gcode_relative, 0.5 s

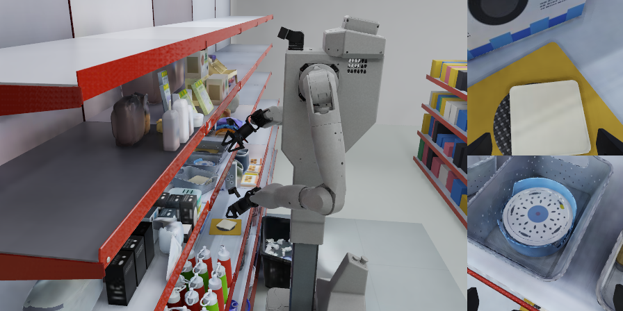R 398 -56 436, 71 37 -60, 45 -89 -1, 89. L 374 -45 88, 65 -35 -67, -47 -88 0, 70. Camera 121 1789 1073, 12 -93 -34, -99 -13 0

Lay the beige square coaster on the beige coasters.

T1 G91 G1 X-0.4 Y0.3 Z-0.5 A0.1 B0.0 C0.2 S90.0
T2 G91 G1 X-3.5 Y0.2 Z-1.8 A6.8 B11.2 C-3.9 S81.0
